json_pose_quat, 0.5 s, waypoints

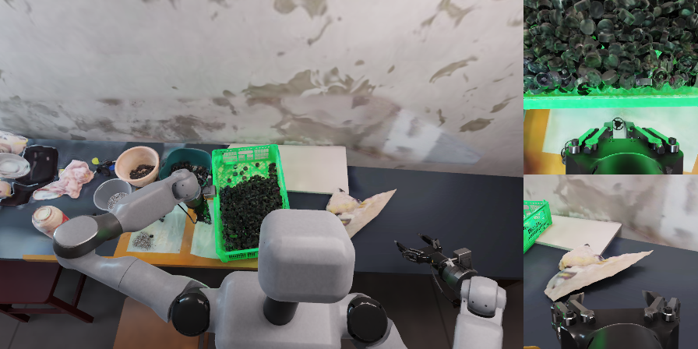R 298 -452 165, 76 31 -57, 36 -93 -2, 88. L 400 275 25, 2 -16 -99, -99 -16 1, 15. Camera -154 25 1205, 56 3 -83, 5 -100 -1
{"right": {"position": [0.298, -0.452, 0.165], "rotation": [0.094, -0.871, -0.158, -0.455], "gripper": 0.088}, "left": {"position": [0.400, 0.275, 0.025], "rotation": [0.054, 0.759, -0.646, 0.057], "gripper": 0.015}}

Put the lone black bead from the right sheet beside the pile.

{"left": {"position": [0.421, 0.400, 0.036], "rotation": [0.054, 0.765, -0.638, 0.063], "gripper": 0.000}}
